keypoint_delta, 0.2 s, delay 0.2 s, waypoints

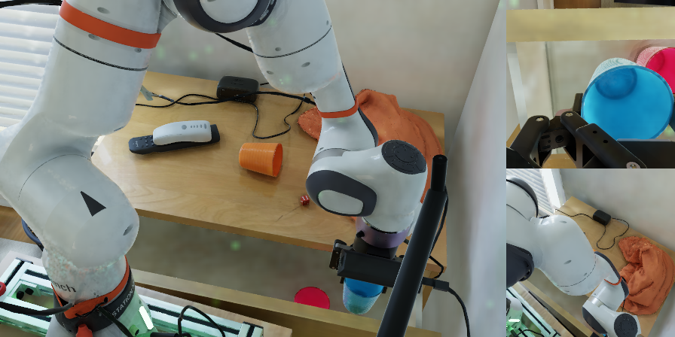R 213 897 577, -3 100 0, -97 -3 26, 77. Camera 876, 0 71 71, 100 0 0

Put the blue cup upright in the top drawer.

R511594498492496506524502494
